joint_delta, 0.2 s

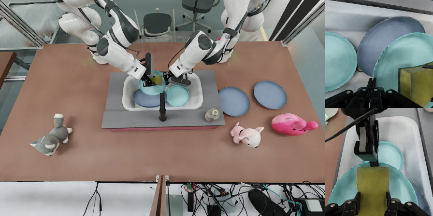R joints 19 7 25 -119 34 137 -71, 405 -41 269, -10 50 -86, 99 5 -9, 44. L joints -27 8 -21 -126 -27 148 -26, 393 42 225, 0 -43 -90, 1 -90 43, 3. Camera 826 24 937, -34 -2 -94, 0 100 -2

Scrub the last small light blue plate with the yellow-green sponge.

R500501500501501504495461 L500502500503500502502497
